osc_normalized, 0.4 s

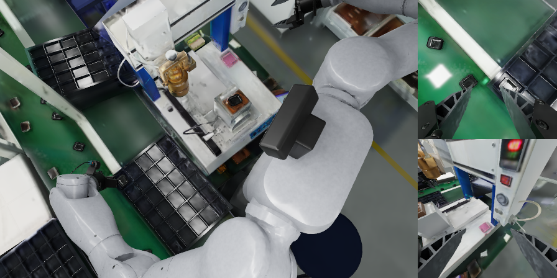R 248 -506 233, 71 38 -59, 47 -88 0, 82. L 482 258 18, 18 -23 -96, -89 -46 -5, 52. Camera 97 167 1010, 14 -23 -96, -85 -52 0

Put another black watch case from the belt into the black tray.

[0.000, 0.000, 0.000, 0.000, 0.000, 0.000, -0.99, 0.194, 0.071, -0.054, -0.143, -0.069, 0.730, -0.29]
